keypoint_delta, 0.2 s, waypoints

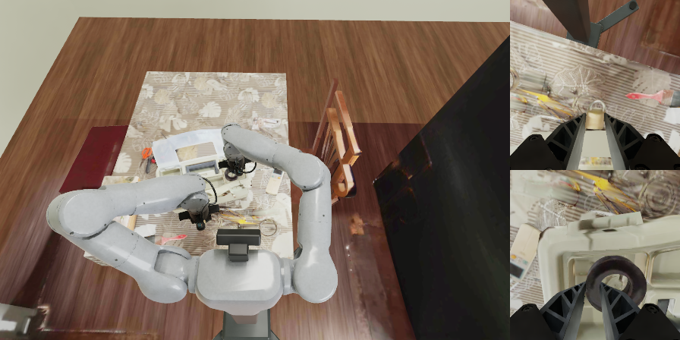R -74 1062 631, -2 100 4, -97 -1 -25, 12. L -194 1039 405, 0 100 0, -97 0 -25, 20. Camera 1253, 0 86 52, 100 0 0

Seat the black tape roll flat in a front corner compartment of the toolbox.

R499503503491501492515501498 L500501500519499505481499495
